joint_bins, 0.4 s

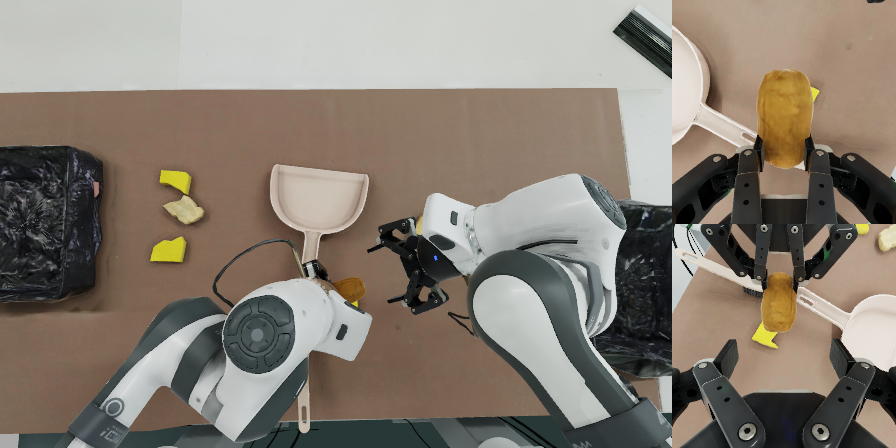R joints 16 0 4 -114 40 110 -106, 470 -78 231, -22 58 -78, 94 34 0, 88. L joints -22 -1 -22 -119 -10 129 36, 434 4 178, 5 -22 -98, -95 -32 2, 35. Camera 465 15 866, 15 -3 -99, -2 -100 3

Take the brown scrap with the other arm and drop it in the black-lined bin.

128 128 128 128 128 128 128 255 128 128 128 128 128 128 128 0
